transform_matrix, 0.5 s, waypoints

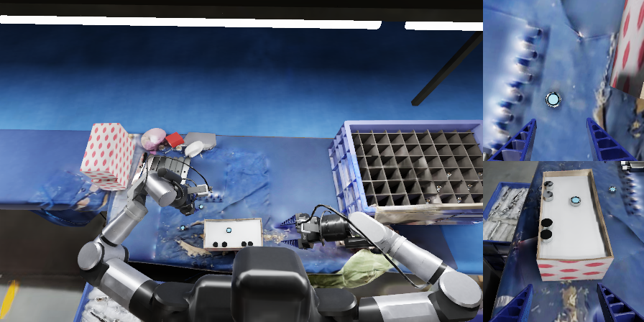R 252 -115 164, -3 85 -53, 100 4 0, 59. L 370 234 97, 9 -34 -94, -97 -24 -1, 47. Camera 77 27 1132, 44 2 -90, 3 -100 -1
right matrix: -0.020 0.999 -0.034 0.252 0.530 0.040 0.847 -0.115 0.848 -0.001 -0.530 0.164; gripper: 0.059
left matrix: 0.221 -0.971 0.089 0.370 -0.910 -0.239 -0.339 0.234 0.351 -0.006 -0.937 0.097; gripper: 0.047

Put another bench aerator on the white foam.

right matrix: -0.019 0.999 -0.033 0.252 0.533 0.039 0.845 -0.116 0.846 -0.001 -0.533 0.164; gripper: 0.058
left matrix: 0.238 -0.968 0.085 0.380 -0.907 -0.252 -0.338 0.246 0.348 0.004 -0.937 0.056; gripper: 0.048
